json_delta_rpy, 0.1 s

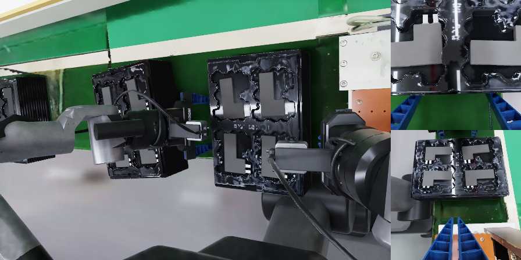R 205 -81 195, 0 51 -86, 100 -1 0, 7. L 221 213 54, -1 -48 -88, -100 0 1, 101. Camera 304 -195 781, -12 53 -84, -6 -85 -53

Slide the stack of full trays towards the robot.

{"right": {"grip": 0.06}, "left": {"rotation": {"roll": 0.0, "pitch": -0.3, "yaw": -0.1}}}
